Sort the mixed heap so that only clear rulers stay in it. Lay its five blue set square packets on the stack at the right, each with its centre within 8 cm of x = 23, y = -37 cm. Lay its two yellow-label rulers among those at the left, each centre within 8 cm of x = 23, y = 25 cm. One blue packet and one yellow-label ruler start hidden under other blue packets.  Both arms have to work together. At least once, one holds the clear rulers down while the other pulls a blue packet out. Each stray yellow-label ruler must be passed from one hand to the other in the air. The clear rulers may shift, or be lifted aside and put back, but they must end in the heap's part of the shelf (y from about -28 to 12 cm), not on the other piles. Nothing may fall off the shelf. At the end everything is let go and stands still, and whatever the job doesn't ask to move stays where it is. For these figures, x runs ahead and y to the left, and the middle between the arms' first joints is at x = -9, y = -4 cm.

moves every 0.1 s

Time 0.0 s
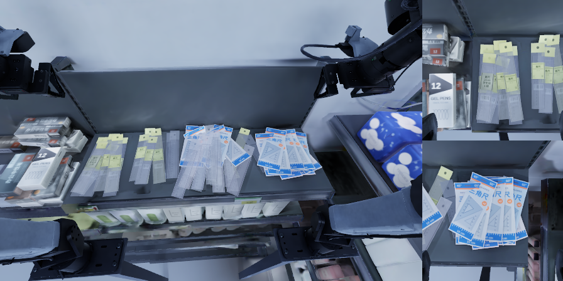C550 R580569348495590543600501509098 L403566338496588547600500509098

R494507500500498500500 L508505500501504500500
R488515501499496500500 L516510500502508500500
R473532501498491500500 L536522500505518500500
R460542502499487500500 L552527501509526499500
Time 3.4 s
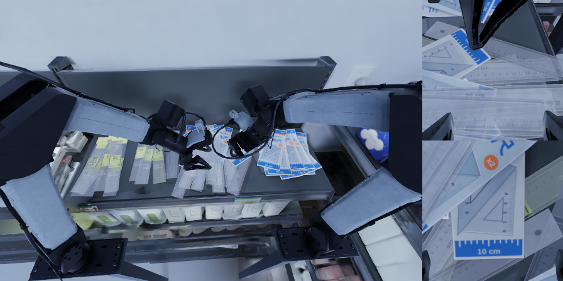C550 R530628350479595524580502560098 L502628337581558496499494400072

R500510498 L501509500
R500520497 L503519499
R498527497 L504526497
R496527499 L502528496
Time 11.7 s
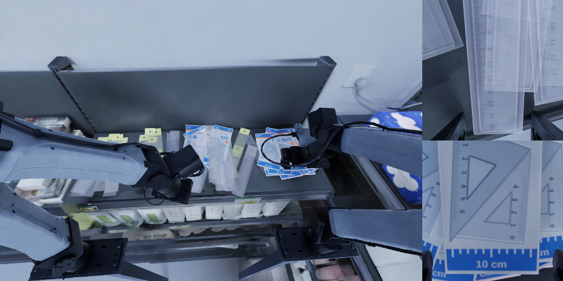C550 R577635339502594534600496503094 L477642312508597523598496479051

R493507496498497503500 L497512497499499502493
R493497494498497503500 L497512497498499502491
R493488494497497503500 L498511496498499501494
R493477495498497503500 L498511495497499501491
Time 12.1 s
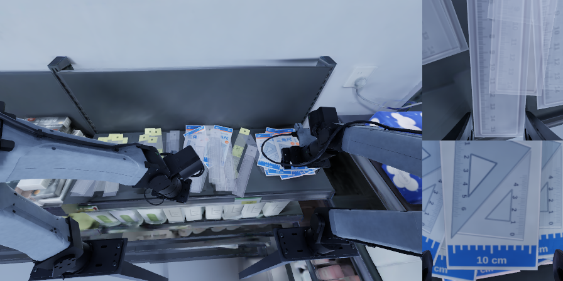C550 R577633339502594533600496504094 L477643313507597525598498480040

R493470497499498503500 L499511495497499501493
R493479494498498503500 L498509495496499500492
R494491491496498503500 L497506495496498500493
R494501489495498503500 L495500496496495500493
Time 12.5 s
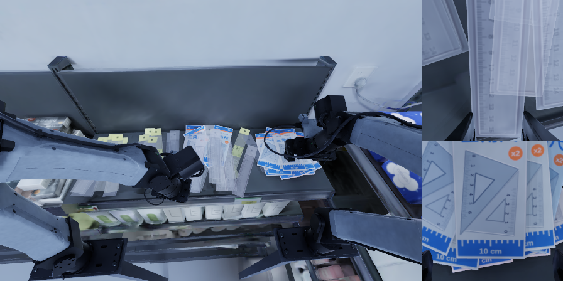C550 R577625339502594534600496504094 L477643313507597525598498481038

R494503492496498503500 L492493497496493500490
R493502495498498503500 L489483498496491500490
R493501498499498503500 L487473500496489501490
R494501498499498503500 L488469503498490500490
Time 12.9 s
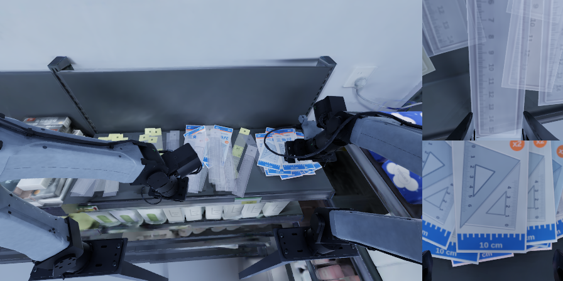C550 R577625338502595533600497504094 L475640312505597522599498487038

R494501498499498503500 L492470505499491500490
R495501499499498503500 L493480503499494500490
R496500499 L494487501499496501490
R497500500 L495490501
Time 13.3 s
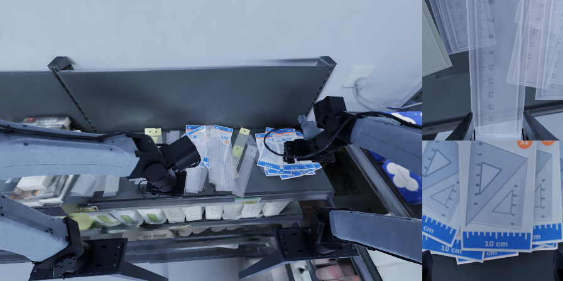C550 R576625338499595532600499505094 L473636313503598522600498492038

L497490502
L499490503
L499490503
L500491503
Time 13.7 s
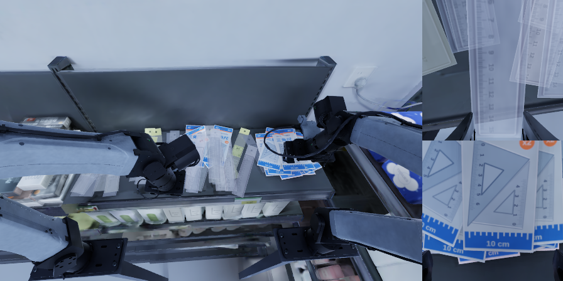C550 R576625338499595532600500506094 L473635313503598522600498493038

L500494502
L500497501
hold
hold
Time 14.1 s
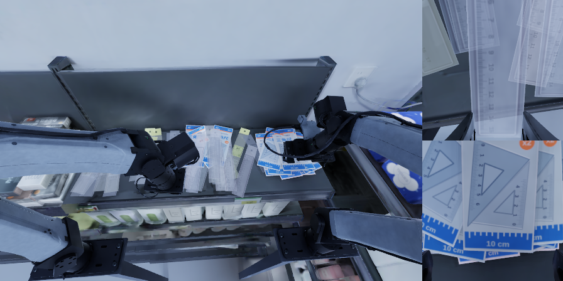C550 R576625338499595532600500506094 L473633313503598522600498494038

hold
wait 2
L498502507499496501490
L495503513498491501490
L491510520495485502490
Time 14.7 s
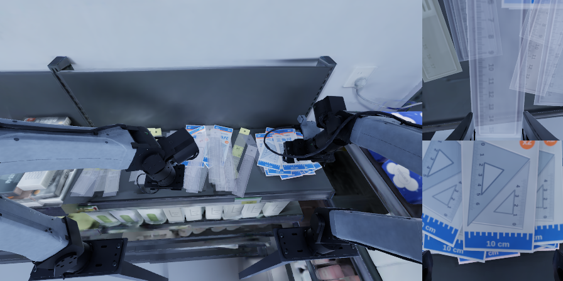C550 R576625338499595532600500506094 L472633317503597522600497500038

L488519521493482504490
L490526514493486504490
L493527506494491503490
L498521500496496501490
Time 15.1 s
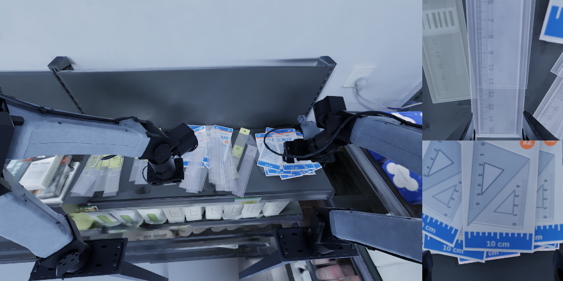C550 R576625338499595532600500506094 L469639322496599517599502514038

L500515499
L500511497499499500517
L499510496498499500517
L497506495498500501512
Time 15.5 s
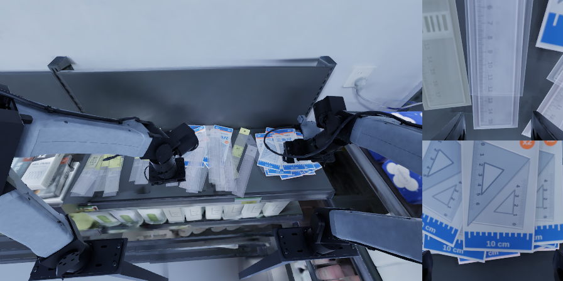C550 R576625338499595532600500506094 L470639323498598517599500516053

L496502494
L498489494497501502500
L501477495498502502500
L519469499499508501510
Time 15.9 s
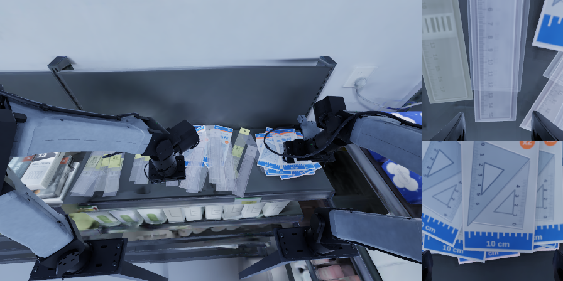C550 R576625338499595532600500506094 L470637323496599516599501516053

L533469501500514501510
L552480502499522502519
L563495501498529505514
L565508501498531506519
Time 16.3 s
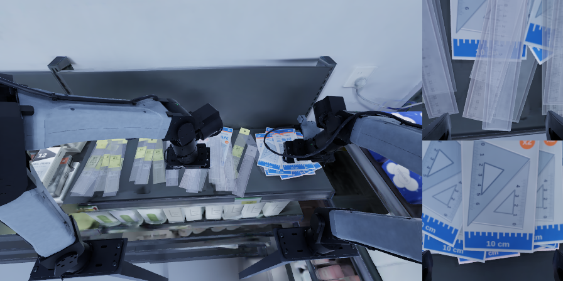C550 R576625338499595532600500506094 L490626328504598521600497497079

L565511501498532506512
L550510500499527505511
L537509499499522504505
L516510494498514504500
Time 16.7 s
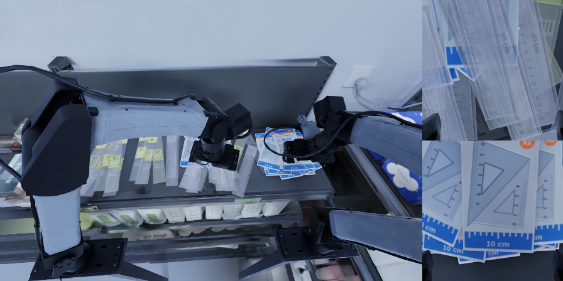C550 R576625338499595532600500506094 L507626331507598521597498474092

L505510493497509504500
L501510492497506504500
L501510492497505503500
L502510493498505503500
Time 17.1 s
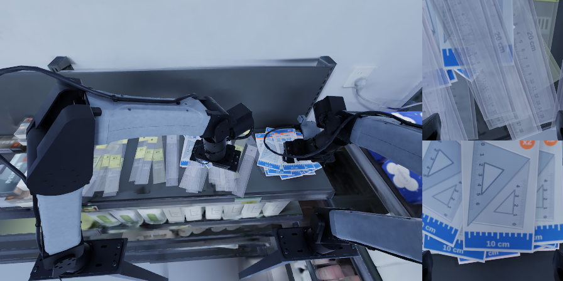C550 R576625338499595532600500506094 L507626330507598520596500471092

L502510493498504503500
L502509494498504502500
L502506496499502501500
L501502498
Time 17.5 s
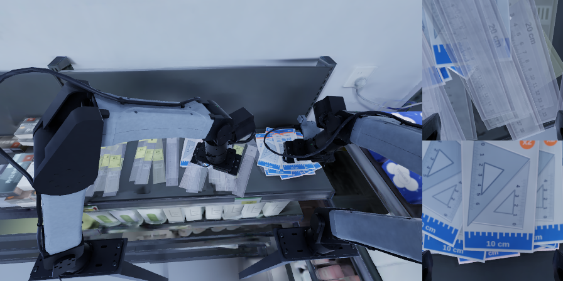C550 R576625338499595532600500506094 L507629329505598518595501468092

hold
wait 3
L500504499500498500500
L501508496500497500500
L501519493500495500500
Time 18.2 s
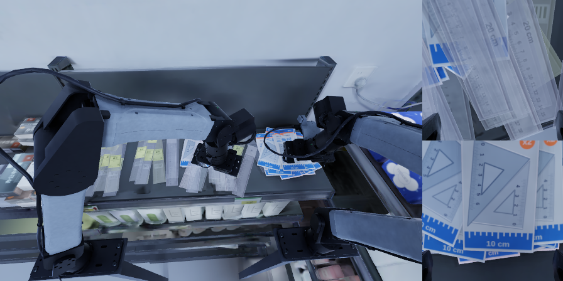C550 R576625338499595532600500506094 L508630328505598518595501468092

L502529491500493501500
L501533495500493501500
L501531499501494500500
L501521503502495499500
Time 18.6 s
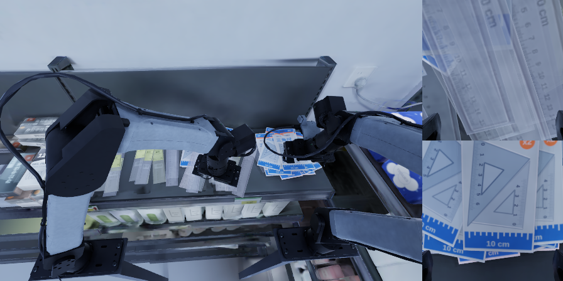C550 R576625338499595532600500506094 L508639325503599516596502471092

L501513505502496498500
L502506505502496499495
L501505505502497499495
L499505504501497500488
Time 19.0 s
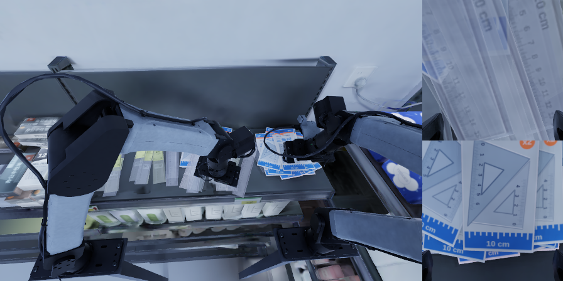C550 R576625338499595532600500506094 L509641325505598517596500472086

L498506503501497501491
L496505502501497501486
L495506502501497502491
L495506501500497502486
